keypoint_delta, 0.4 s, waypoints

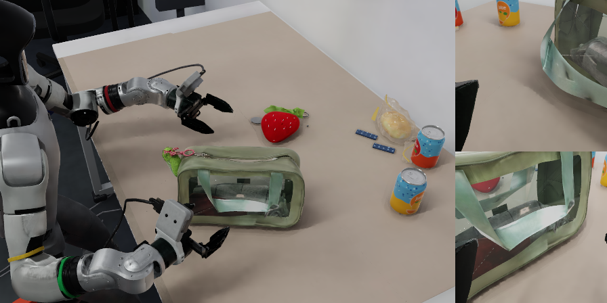R -37 697 601, 65 9 76, 76 1 -65, 82. L -19 700 899, 86 12 -50, -50 1 -87, 82. Camera 826, 0 66 75, 100 0 0

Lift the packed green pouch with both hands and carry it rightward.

R500498496498502503504500496 L500500500497499496502499504
